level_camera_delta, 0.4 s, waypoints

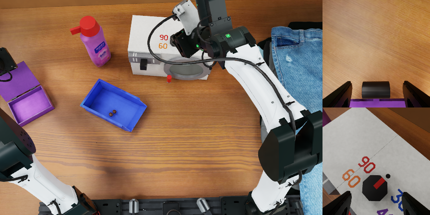R 54 677 451, -45 72 53, 77 0 64, 50. L -508 775 411, -29 84 46, 85 0 53, 51. Camera 894, 0 95 33, 100 0 0

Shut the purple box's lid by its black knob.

R499503499500499500501 L500500500500500500497
